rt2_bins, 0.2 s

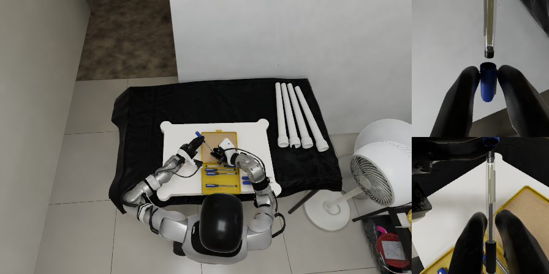R 336 28 195, 43 76 -48, 85 -52 -7, 7. L 373 90 234, 82 -57 -1, 31 47 -83, 16. Camera -119 39 1155, 48 3 -88, 10 -100 2

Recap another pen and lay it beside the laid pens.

0 128 128 128 128 128 128 255 127 127 127 128 128 128 255
